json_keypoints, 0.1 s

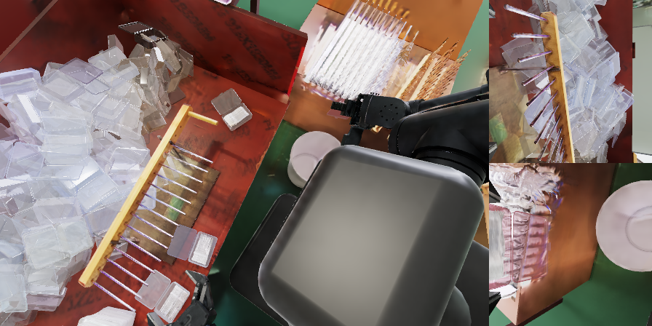R 109 -551 -86, 24 -45 -86, 93 36 7, 86. L 255 224 166, 95 -14 -27, -14 -99 0, 107. Camera 171 38 798, 15 -22 -96, -83 -55 0
{"right": {"points": [80.3, -497.6, 18.0, 59.8, -570.3, -89.3, 158.3, -532.0, -81.7]}, "left": {"points": [140.9, 240.4, 198.8, 246.2, 161.2, 166.3, 264.2, 286.5, 165.9]}}

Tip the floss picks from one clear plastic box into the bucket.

{"right": {"points": [66.8, -484.5, -16.3, 65.1, -581.5, -100.6, 148.3, -542.4, -97.1]}}
